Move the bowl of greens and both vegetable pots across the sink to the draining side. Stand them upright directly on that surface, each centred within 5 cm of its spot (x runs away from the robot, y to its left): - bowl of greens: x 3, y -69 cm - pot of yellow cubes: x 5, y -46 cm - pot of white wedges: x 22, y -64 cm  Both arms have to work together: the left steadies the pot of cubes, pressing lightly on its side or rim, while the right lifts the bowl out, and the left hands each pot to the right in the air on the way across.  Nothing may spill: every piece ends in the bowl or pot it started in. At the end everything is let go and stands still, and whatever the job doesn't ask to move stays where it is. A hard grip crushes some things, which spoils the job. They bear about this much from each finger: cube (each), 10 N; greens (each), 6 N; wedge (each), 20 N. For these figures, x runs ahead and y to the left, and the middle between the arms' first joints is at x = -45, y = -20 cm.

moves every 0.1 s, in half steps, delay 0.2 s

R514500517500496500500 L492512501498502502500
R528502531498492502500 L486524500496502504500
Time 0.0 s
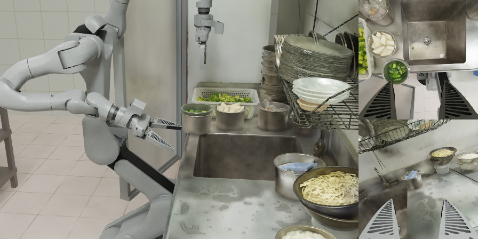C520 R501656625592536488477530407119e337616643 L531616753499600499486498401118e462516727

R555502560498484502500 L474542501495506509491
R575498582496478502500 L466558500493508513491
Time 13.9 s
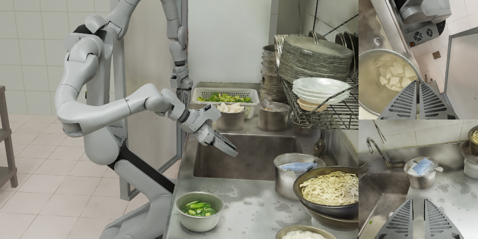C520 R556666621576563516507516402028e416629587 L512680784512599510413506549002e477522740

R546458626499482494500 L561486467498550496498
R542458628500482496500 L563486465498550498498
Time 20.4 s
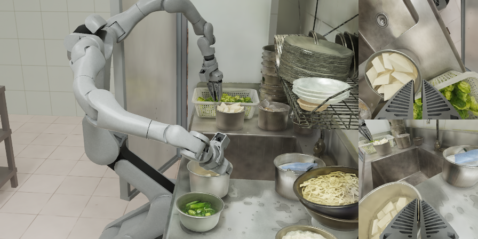C520 R550686615541562567580512441003e435620584 L556677813521597514421508561018e495543754

R496508500500500502517
R498504500
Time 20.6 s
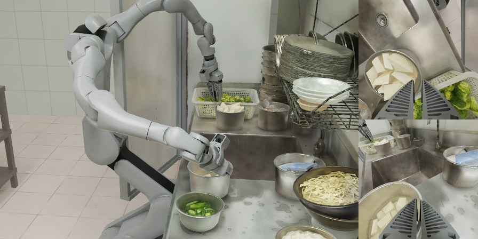C520 R549687615541561568580512441013e435620584 L556677813521597514421508561018e495543754

hold
R498504498
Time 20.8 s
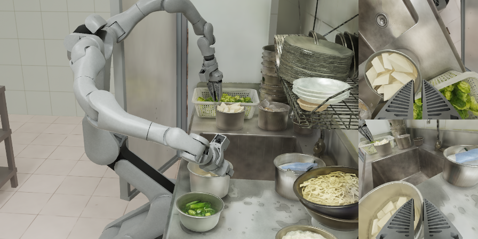C520 R549687615541561568580513441022e435620585 L556677813521597514421508561018e495544754

hold
hold
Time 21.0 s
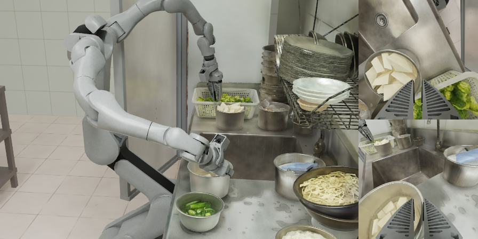C520 R549687615540561568580512441023e435620584 L556677814521597514421508561018e495544754

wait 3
R500490500 L500514500
R500480500 L500528500
R502462500 L500542498
R506444499 L499548494
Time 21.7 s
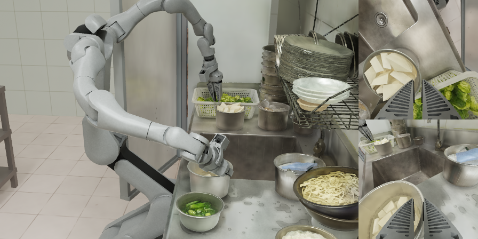C520 R548687615540562568580513441023e435620584 L556679814521597514421508561018e496545754

R508434503 L499546494
R509432509 L499540494
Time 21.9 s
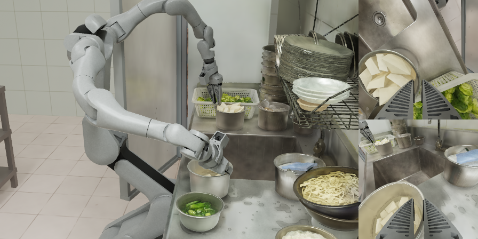C520 R548684615540562568580513441023e434618583 L556683814521597515421508561018e497547754

R517434526500498500500 L503522492500500500482
R524436538498496500500 L507508489500500500482
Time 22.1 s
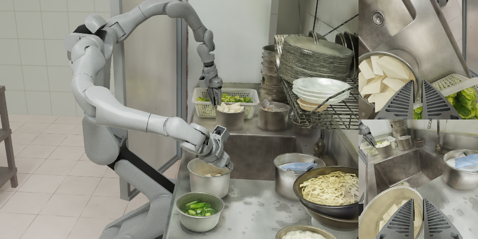C520 R548679616540562568580513441023e434616582 L555687814521597515421508561018e498550754

R534442555496494498500 L503502492500498500495
R537450564496494498500 L501502492
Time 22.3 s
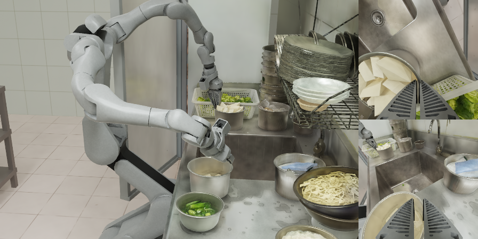C520 R550673618539563568580513442023e435614581 L556688814521597515422508562003e498551754

R538454572496494500496 L500488484498500498500
R538456572496494500500 L499474476
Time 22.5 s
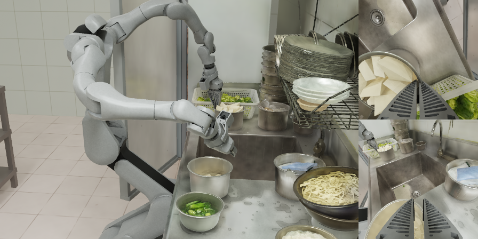C520 R553668623537564567581512443023e438613582 L556688814521597515421507561002e498551754

R540452572496492500494 L504458463496508496498
R538452572496492500500 L505452457496516496498
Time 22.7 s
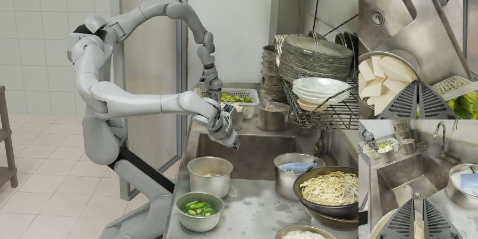C520 R556665630536565567582512444021e442613583 L555688813521597515421507561002e498550753

R539448576496492500500 L506450447496532498498
R537452576496492500500 L510450441498544498498
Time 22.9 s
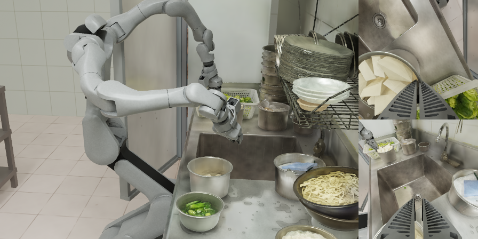C520 R560662636534567566583512446017e448612586 L555684810522597513424509564002e496547752

R535452579496492500500 L513450432498546498498
R533454577496492500500 L512450430498546498498
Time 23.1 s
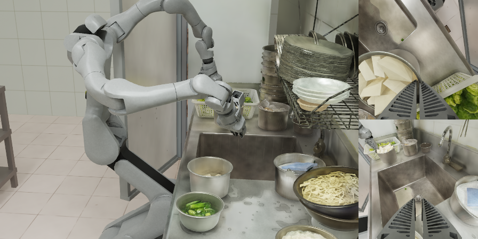C520 R563658643532569565584511447016e454611589 L555679806523597510433509573002e494543750

R531454579496492500500e558466534 L514452430498548498498
R527458582496492500500e556464536 L516456430498548498498
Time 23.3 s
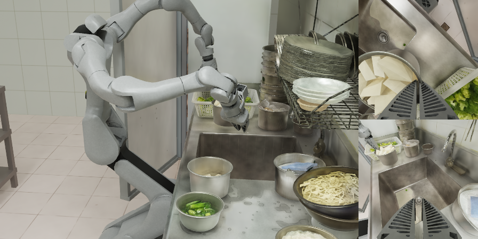C520 R567654650530570565585511449016e460609592 L556675800525597506446509584002e493540748

R527452582496492500500 L520460429500548498498
R524460586494492501500 L525462431500548496498e481472494
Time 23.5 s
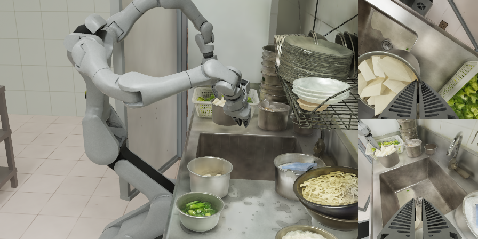C520 R569652658527572564587510451016e465607596 L556671793525597501461509592002e491537746

R516468587494492501500 L528466428498548496498e484476498
R512474589494490501500 L528468426498548496498
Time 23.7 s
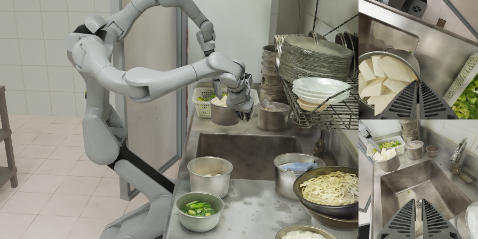C520 R571649665525573563588510453016e471604600 L557669787524597497478509597002e489535744

R508482588494492503500 L528474424500548496498
R504480590494490503500 L525478421500548498498
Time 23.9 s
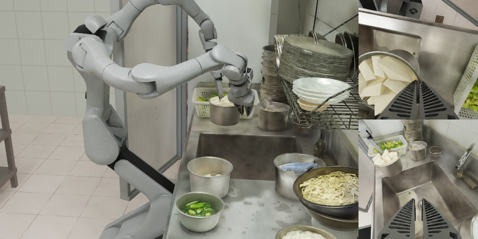C520 R573647673523575562589509455016e475601605 L559666780523597492495509599002e488534744

R502484590494490503500e536462554 L525480419498548498498
R500484593494490503500e534460557 L525484417498548498498
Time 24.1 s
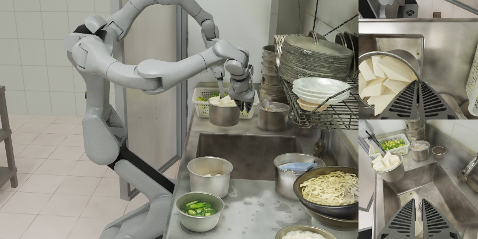C520 R573646682521577561590509457016e479599611 L561664773522597488512509599002e487533742

R504478590494492501500 L523488413498548498498
R500484591494492501500 L520488409500550498498
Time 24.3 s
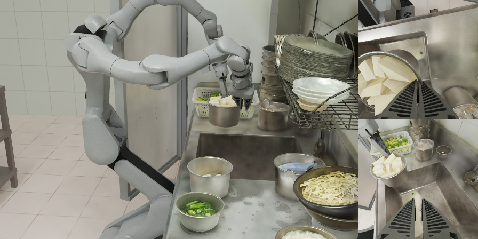C520 R573646690518579559591510460016e483596616 L563662765519597484529510595002e487534741

R501496580496494500500 L518488407500550498498
R504502570498494500500 L518486405500548498498
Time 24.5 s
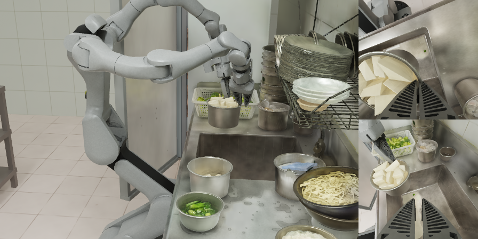C520 R573645698516580558592509462016e486593622 L564661757517597481545510589002e487535738

R503508560 L513488418498540500498
R502508558498496500500 L511492432498532500498
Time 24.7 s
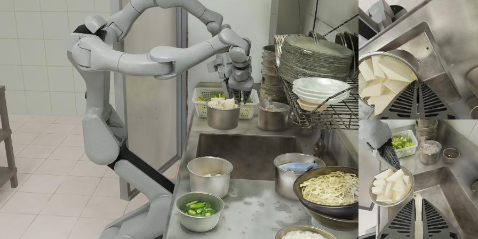C520 R574645705514581557593509464016e488592628 L566660748513597479560510580002e487537736

R503508544e506488538 L506496463500516498498e502502502
R504504536 L504498481e499492506
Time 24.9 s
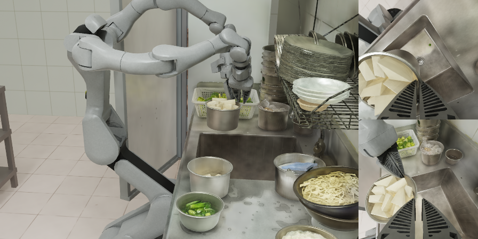C520 R574646711513581557593509465016e489591633 L567659741510597477570510571002e488538734

R502494522 L504494498
R499494512 L502496500
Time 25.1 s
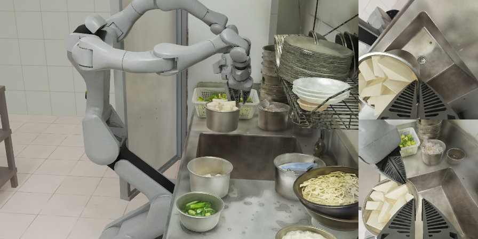C520 R574648714513582555593509465016e489591637 L567660737509597476573510567002e488539734

R499496506 L502496496
R499496506 L502496496
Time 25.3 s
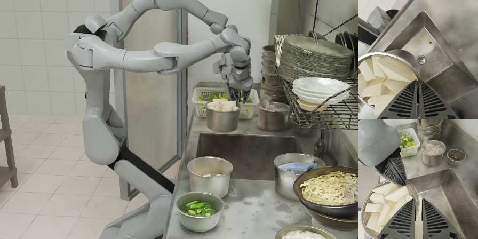C520 R575648716513582556593509465016e490590638 L567660738509597476573510567002e488538734

R499496506 L500496498
R497496506
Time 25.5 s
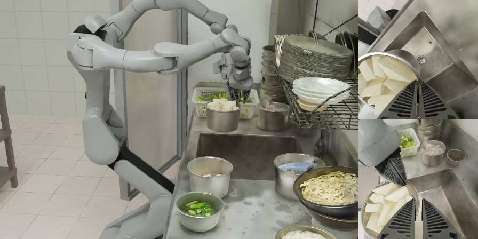C520 R575648716513582556593509465016e490590638 L567659738510597476573509567002e488538734

R496496504
hold
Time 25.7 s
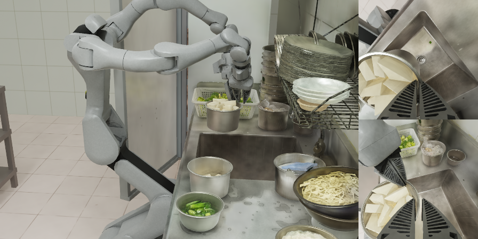C520 R575647716513582556593509465016e490590638 L567659737510597476573509568002e488538734

hold
hold
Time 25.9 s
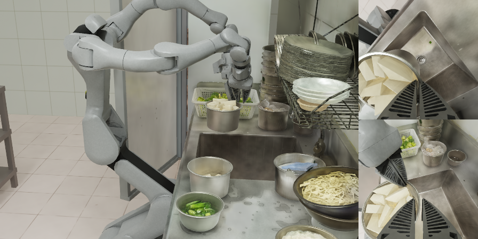C520 R574647716513582556593509465016e490590638 L567659737510597476573509568002e487538734

R498504504
R497508506
R495518507502502500500
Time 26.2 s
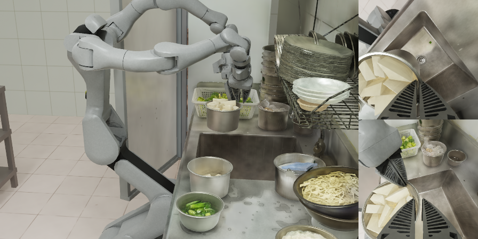C520 R574647716513582556593509465016e490590638 L567659737510597476573509568002e487538734

R494524505
R496534500
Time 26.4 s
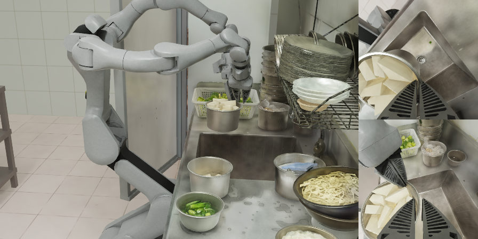C520 R574648717514582556593508465016e489591638 L567659737510597476573509568002e487538734

R498536500
R500530502
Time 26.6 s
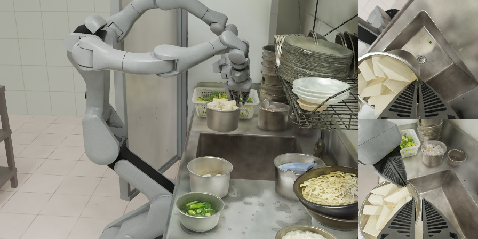C520 R574650717514581556593508465016e489593637 L567659737510597476573509568002e487538734

R502528500
R502524500
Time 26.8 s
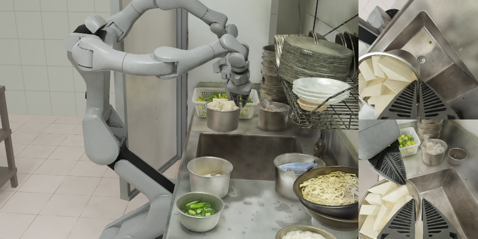C520 R574653717514581557593509465016e489595637 L567659737510597476573509568002e487538734

R500524498
R500520498
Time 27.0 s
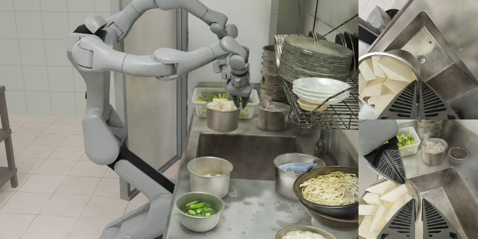C520 R574655717514581557593509465016e488596637 L567659737510597476573509568002e487538734

R502518498
R496510498498500500483
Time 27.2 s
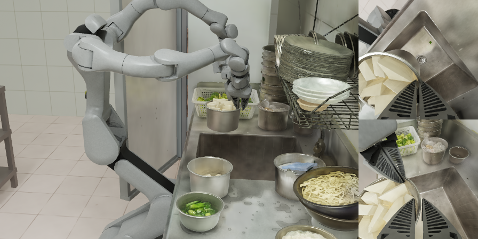C520 R574657718514581557593509465016e488597637 L567659737510597476573509568002e487538734

R490504501498500500483
R494504497
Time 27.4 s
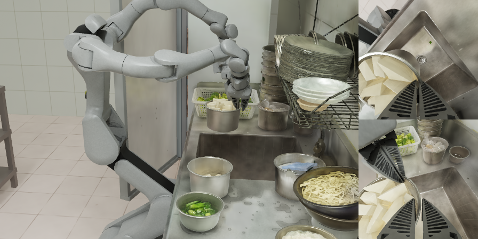C520 R574657718514581557593509465010e488597637 L567659737510597476573509568002e487538734

R498504498
R498504498
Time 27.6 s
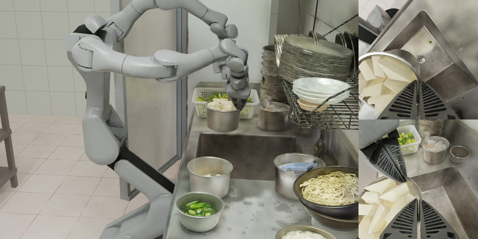C520 R573658718514581557593509465003e488597637 L567659737510597476573509568002e487538734

hold
hold
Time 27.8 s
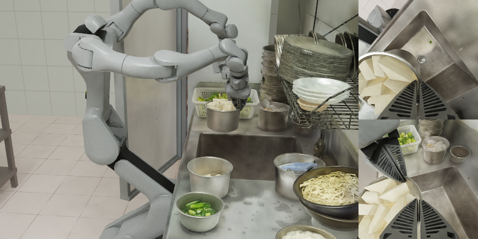C520 R573658718514581557593508465003e488597636 L567659737510597476573510568002e487538734

hold
hold
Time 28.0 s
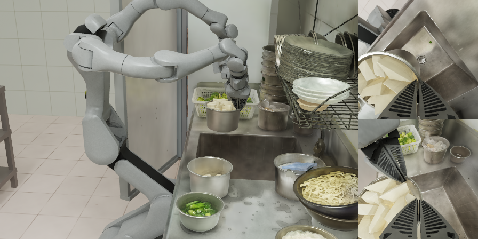C520 R573658718514581557593509465003e488597636 L567659737510597476573510568002e487538734

hold
L502500502500500500514
L504502504500500500507
L504502504500500500509
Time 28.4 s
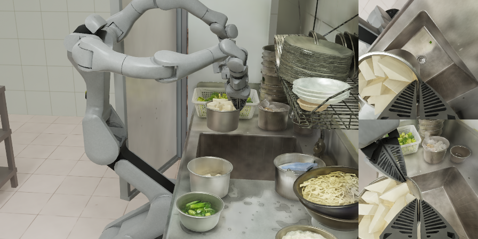C520 R573658718514581557593509465003e488598636 L567659737510597476573510568003e487538734

R500496504 L500504504
R500496504 L498482504
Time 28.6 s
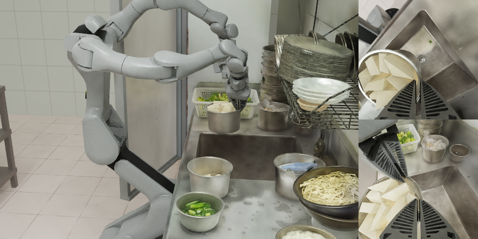C520 R573659717514582556593509464004e488598636 L568659737510596475573510568009e488538734

R498496504 L498460504
R502494478500502500497 L504434514500496500512
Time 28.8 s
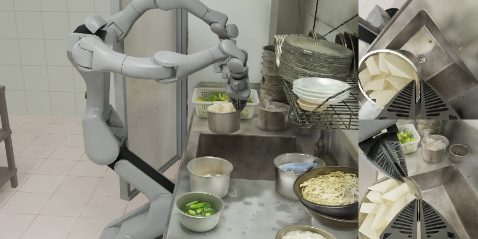C520 R573659717514582556593509464004e488598636 L568658737510596475573510568010e488538735

R505492453500506500497 L504420522500492500512
R510490408500512500497 L507438546502478500536
